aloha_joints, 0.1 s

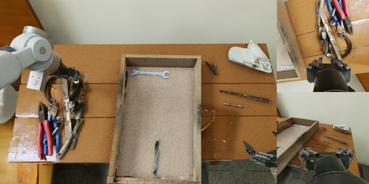R joints -120 72 70 135 20 -32 -37, 307 -336 119, 79 23 -57, 28 -96 0, 102. L joints 130 34 -71 -97 48 -45 24, 521 289 111, 20 -12 -97, 24 97 -7, 29. Camera 111 55 943, 40 0 -92, -1 -100 0
[2.275, 0.587, -1.235, -1.690, 0.830, -0.793, 0.415, 0.28, -2.090, 1.249, 1.224, 2.349, 0.351, -0.556, -0.650, 1.00]

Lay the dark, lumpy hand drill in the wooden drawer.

[2.212, 0.549, -1.150, -1.760, 0.846, -0.758, 0.408, 0.28, -2.090, 1.249, 1.224, 2.349, 0.351, -0.556, -0.650, 1.00]
